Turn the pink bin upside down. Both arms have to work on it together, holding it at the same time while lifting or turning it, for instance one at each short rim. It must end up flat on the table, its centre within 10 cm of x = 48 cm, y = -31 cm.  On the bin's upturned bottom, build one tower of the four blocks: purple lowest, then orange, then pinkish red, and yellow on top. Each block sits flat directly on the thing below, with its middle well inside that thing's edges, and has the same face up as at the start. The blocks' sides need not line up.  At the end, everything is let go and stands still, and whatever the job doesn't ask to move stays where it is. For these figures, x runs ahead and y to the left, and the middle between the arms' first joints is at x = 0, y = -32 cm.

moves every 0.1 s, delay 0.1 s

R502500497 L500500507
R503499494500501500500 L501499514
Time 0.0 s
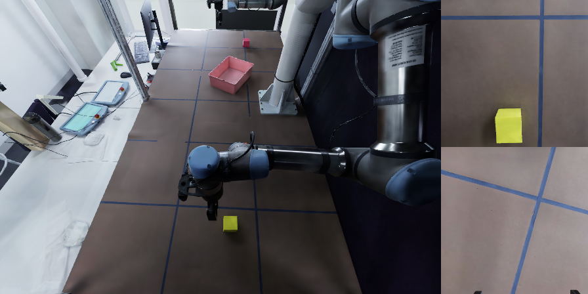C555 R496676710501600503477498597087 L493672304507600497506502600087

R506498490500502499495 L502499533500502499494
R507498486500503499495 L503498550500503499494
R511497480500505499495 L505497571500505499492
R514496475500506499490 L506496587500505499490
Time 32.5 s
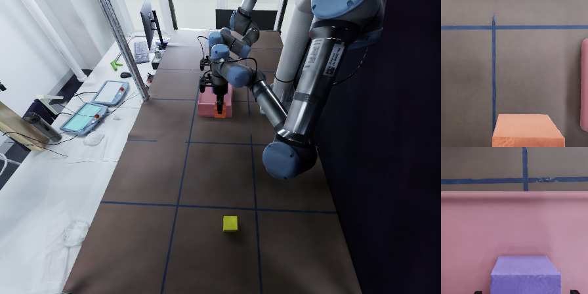C555 R491694514500600500506500600087 L499673433500600500506500600054

R508454522500500499500
R514457540
R519463557500500497500
R525474575500500497500
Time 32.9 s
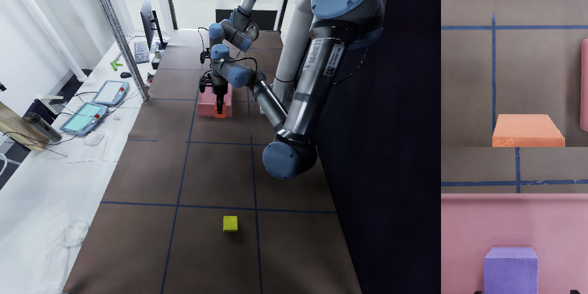C555 R493684520501600500506500600087 L498673433500600500506500600054

R529482588500500496500
R532490597500500495500 L500500508
R534495602500500495500 L500500515
R534500604500500494500 L499501534
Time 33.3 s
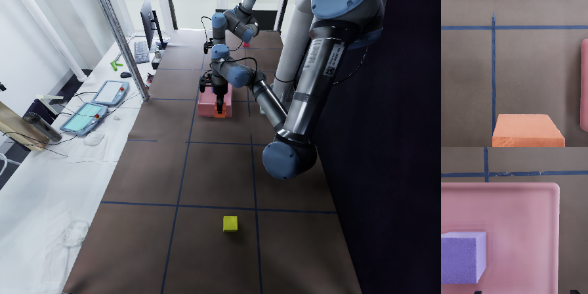C555 R500680541504600500506499600087 L499673434500600500506500600054

R534503605499501494500 L498502551
R533505606499501494500 L497502571
R533507605499500494500 L497502586
R533508606499500494500 L496502597
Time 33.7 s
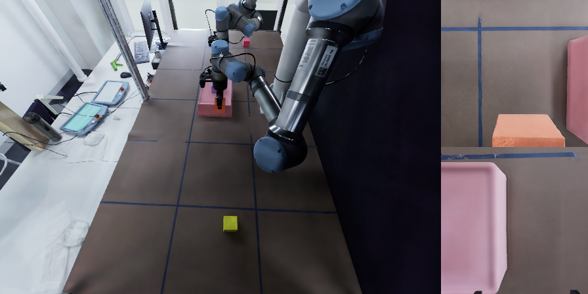C555 R508681567510600500506500600087 L498673447500600500506500600054

R533509605499500493500 L496502603
R532509605499500493500 L496502606
R532509605499500493500 L496502607
R532509605500500493500 L497501607
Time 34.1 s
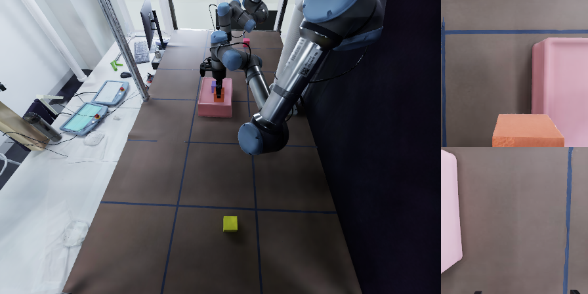C555 R516684592515599499506500600087 L497674472500600500506500600054

R532509605500500493500 L497501607
R533509605500500494500 L497501602
R533509605499500494500 L497501596
R533509605499500494500 L498501578
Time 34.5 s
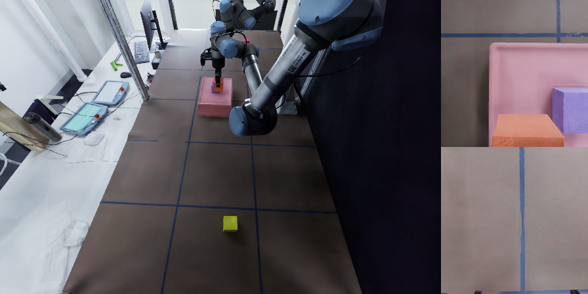C555 R524687618521598499506499600087 L496674497500600500506500600054

R533509605499500493500 L498501561
R533510606499500493500 L499500541
R533511606499501493500 L499500525
R533511606499501493500 L500500513
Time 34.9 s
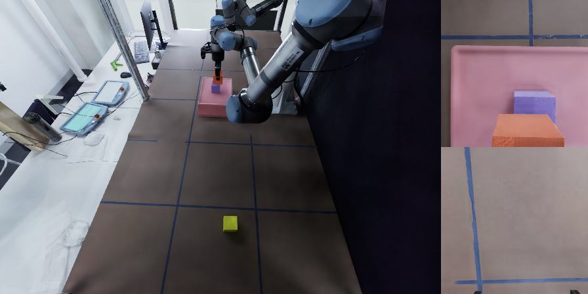C555 R531689643526596499506500600087 L496674511500600500506500600054

R533511606499501493500 L500500507
R533511606499500493500 L500501503
R533511606499500493500
R533511606500500493500
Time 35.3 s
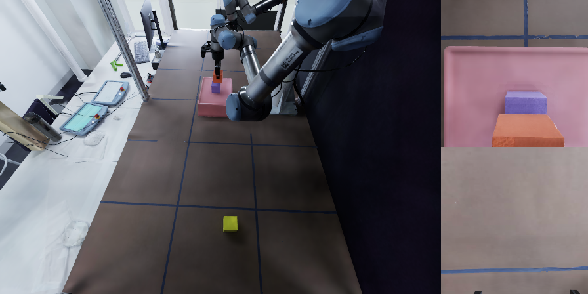C555 R539692669532595498506500600087 L496674512500600500506500600054

R533511606500500493500
R535511605500501493500
R538511604499501493500
R542511599499501494500
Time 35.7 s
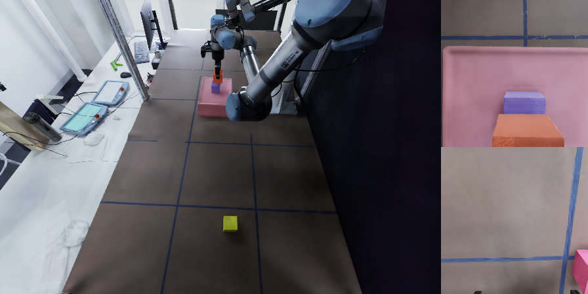C555 R547695694537593498507499600087 L496675513500600500506500600054

R546510595499500494500
R546509582499500495500
R545508571500500495500
R538506554500500496500
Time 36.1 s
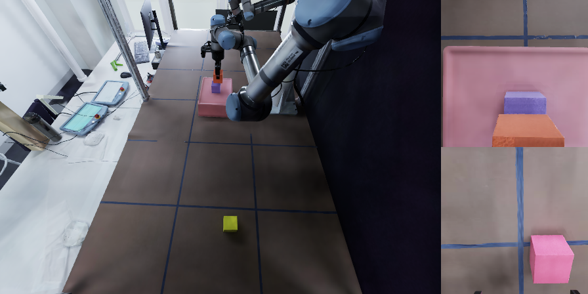C555 R557697716541591497507500600087 L496675512500600500506500600054

R531505540
R521503525
R513501515
R507501508
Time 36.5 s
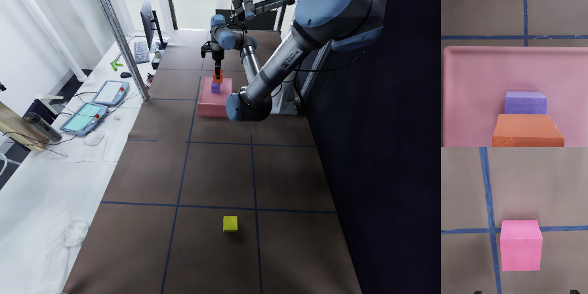C555 R564698725543590497507500600087 L496675512500600500506500600054

R504500504
R502500502
hold
hold
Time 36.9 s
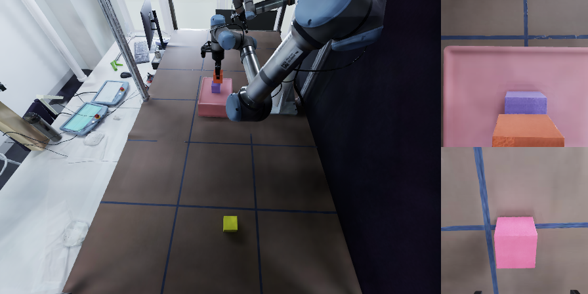C555 R565698726544590497507500600087 L496675512500600500506500600054

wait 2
R499506499 L495503502
R498512497 L490506504
R496527494 L487512506499501500490
R494539491 L486516507
R496548491499499500500 L489517506
R499552491 L492516504
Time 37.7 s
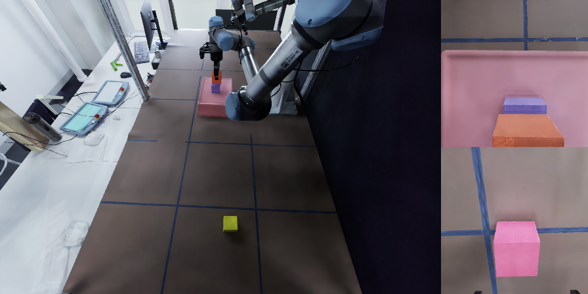C555 R564705725544590498507499600087 L493678513500600499506501600054

R503551493 L495511503
R507548494 L498507502
R508539496 L499504502500500500533
R508531497 L500502501500500500533
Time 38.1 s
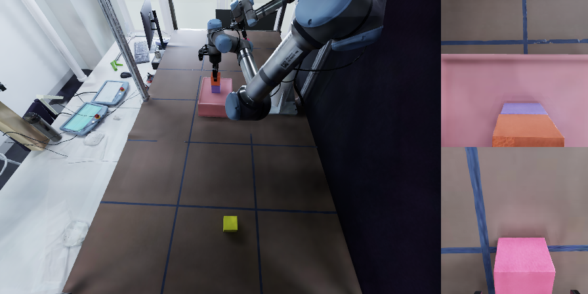C555 R565717724544590497506500600087 L492680514500600499507501600054

R505521497500500500460 L501502501500500500533
R503513498500500500460 L501501501500500500533
R501507498500500500460 L501493501501500500527
R500503498 L501485501500500500512
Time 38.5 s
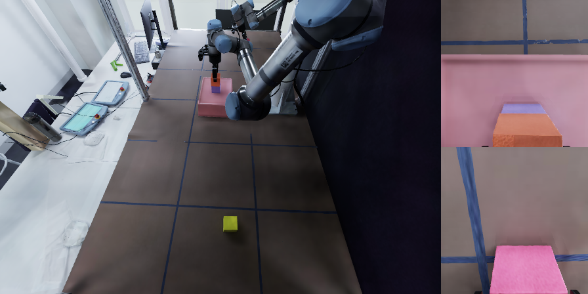C555 R567722724544590497506500600078 L491681514500600499507501600088

R499502498500500500460 L501468501
R499501498500500500460 L500452501
R497495499500500500460 L499450500
R495490499500500500460 L499452500
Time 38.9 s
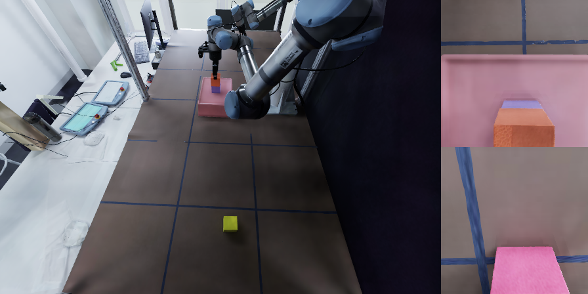C555 R567722724544590498506500600055 L492673514500600499507501600087

R491478500500500500460 L499465499
R486468500 L499477499
R486466500 L499487499
R487468500 L499493499
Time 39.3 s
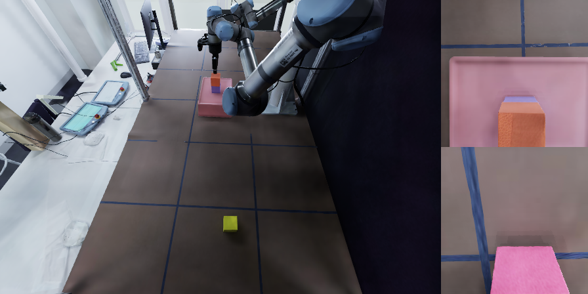C555 R565717724544590498506500600055 L492665514500600499507501600087

R491476500 L500496500
R494485500
R497491500
R498495501
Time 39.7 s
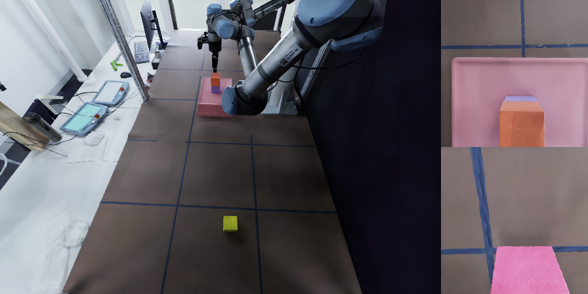C555 R563712724544590497506500600055 L492664514500600499507501600087

R499497501 L500502500
R499498500 L500502500
L500502500
L500502500
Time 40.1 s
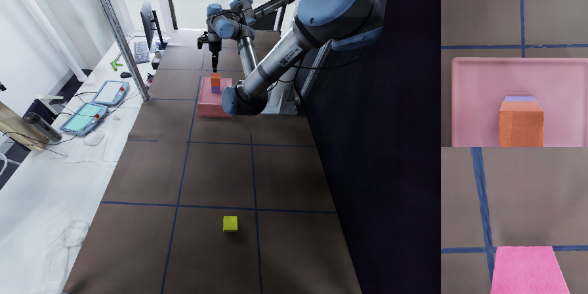C555 R562711724544590497506500600055 L492664514500600499507501600087

L500502499
L500502499
L500502499
hold
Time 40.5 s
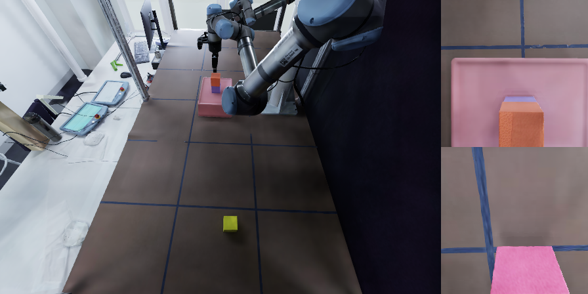C555 R562711724544590498506500600055 L492664514500600499507501600087

hold
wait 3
R499498494 L501499494
R497496487 L502499489
R491490468 L504498473
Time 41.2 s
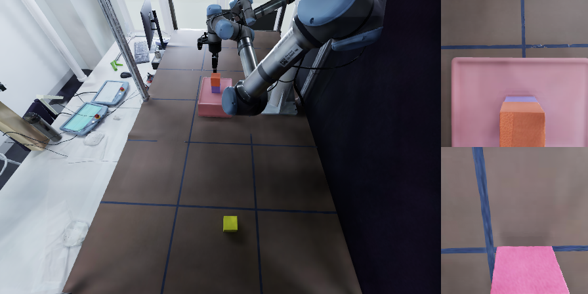C555 R562711723544590498506500600055 L492665513500600499507501600087

R486485451 L505497459
R480479432 L507496438
R476474418 L508496421501499499500
R473471408 L510498407
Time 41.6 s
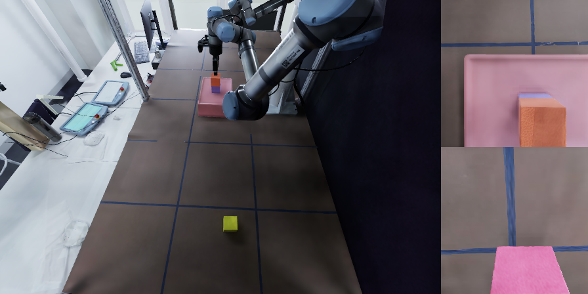C555 R558708711544590498506500600055 L493664503501600499507501600087

R471470402 L511499398500499498500
R471469400 L511503393
R471469399 L511505390500499498500
R471468398 L511510390
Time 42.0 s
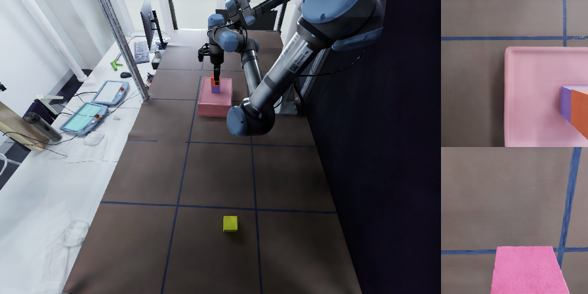C555 R551700687544590498506499600055 L496665478502600499506501600087

R471468398 L510513390500499498500
R471468398 L510516390500499497500
R471468398 L510517390500499497500
R471468398 L509518390501499497500
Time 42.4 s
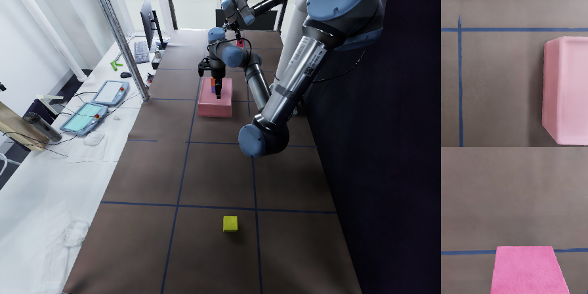C555 R543693663544590498506499600055 L498669451504600499505501600087

R471468398 L509519390
R471468399 L509519390501499498500
R471468399 L509519390500499498500
R471468399 L510519390500499498500
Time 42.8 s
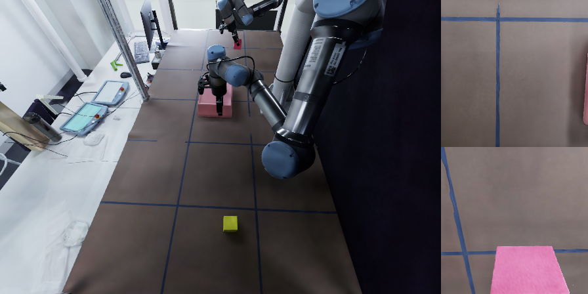C555 R536686639544590498506500600055 L500674424507600499504500600087

R471467399 L510519390500499497500
R471467399 L510520391
R471467399 L509521390
R471467399 L509521390500499497500
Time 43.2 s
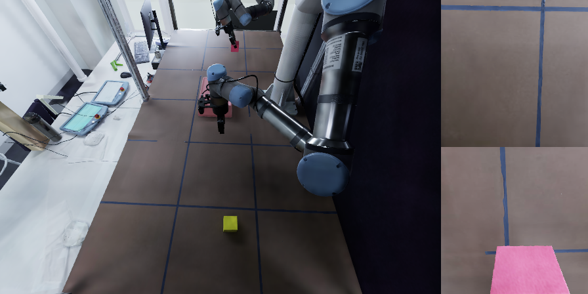C555 R528678614544590497506500600055 L502679398509600499504500600087

R471468399 L509521390
R471468399 L509521389500499497500
R471468399 L510521389
R471468399 L510521389501499497500
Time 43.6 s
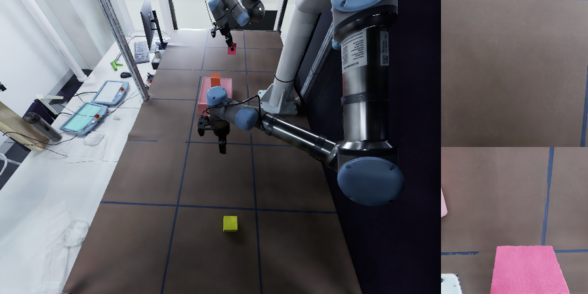C555 R521671590544590497506500600055 L503685371511599499503501600087

R471468399 L510521390
R470469399 L510521390501499497500
R470469398 L510521390
R470474398 L511521390500499498500
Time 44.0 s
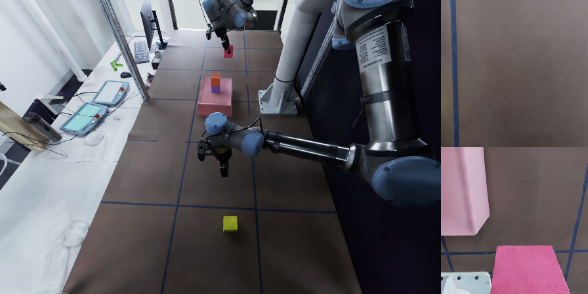C555 R514663566544590497506500600055 L506690344514599500502500600087

R470478397 L513521391500499498500
R470486397 L518520394500499498500
R470493396 L523520398500499498500
R471498401 L526517410
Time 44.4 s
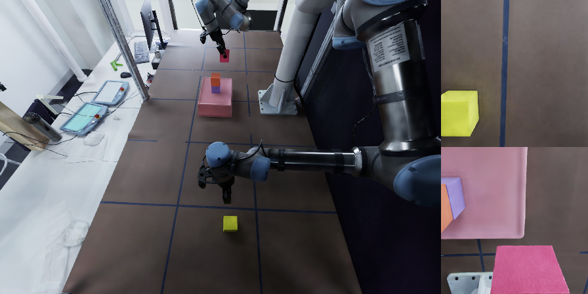C555 R506659541544590498506500600055 L509695318515599500502500600087

R473501406 L528515422500499498500
R478501423 L525511440
R483501439 L522509455
R489501460 L515505471
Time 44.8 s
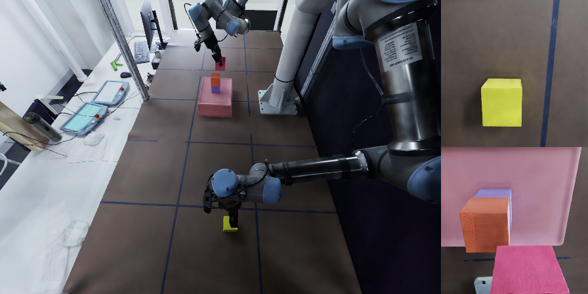C555 R500659520544590498506500600055 L515699300517599500501500600087

R494500476 L509503483
R497500487 L505501491
R498500493 L502500496
R499500497
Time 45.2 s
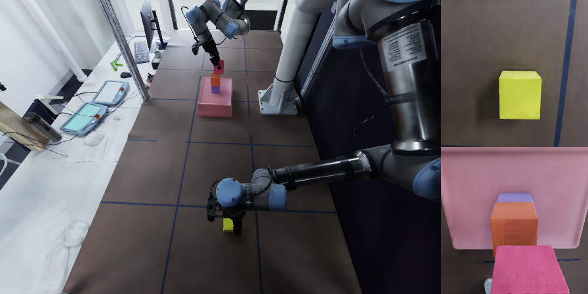C555 R498659514544590498506500600055 L517699296517598500501500600087

R499500498
hold
hold
hold
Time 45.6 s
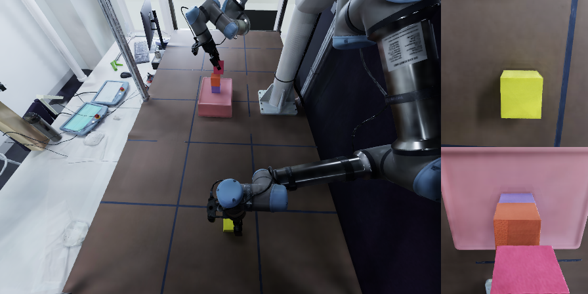C555 R498659514544590498506500600055 L517699296517599500501500600087

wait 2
R498502499 L496505500
R495505498 L492511500
R489510496 L483524499500501500500
R485515495 L476535499
R486518495 L475543499
R488519496 L477548499500502500500
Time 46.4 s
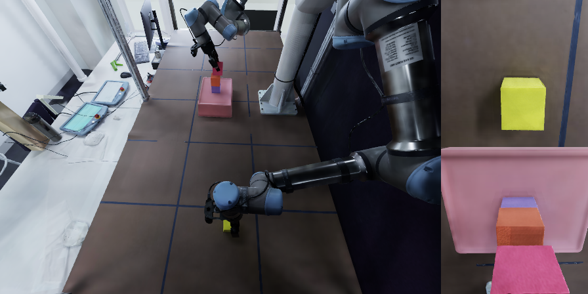C555 R495662513544590498506499600055 L513705296517599499501500600087

R492516498 L483549500
R495513499 L489549500
R498509499 L494541500
R499506500 L497533500
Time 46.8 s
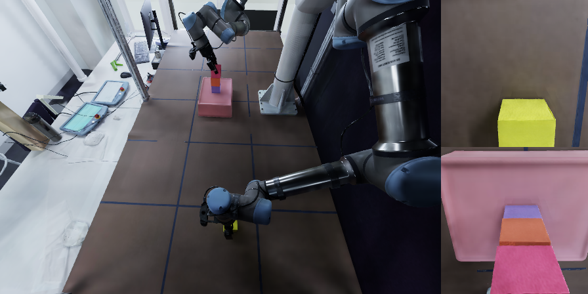C555 R493665512544590498506500600055 L509717295517599499502500600087

R500504501500500500533 L499522501500500499460
R500503502500500500533 L499514501500500499460
R500502502500500500533 L500508501500500499460
R500501501500500500533 L500504501
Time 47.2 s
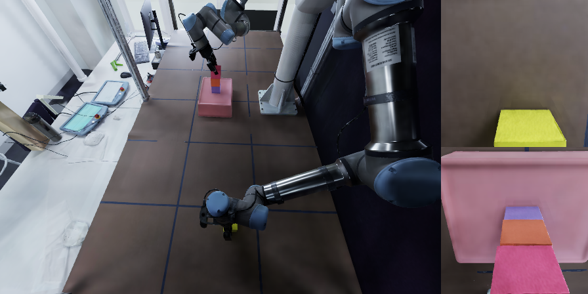C555 R493666512544590497506500600056 L509722295517598499502500600073

R500493501500500500531 L500502501500500500460
R500484500500500500515 L500501501500500500460
R500467500 L498490501500500500460
R499450499 L496478500500500500460
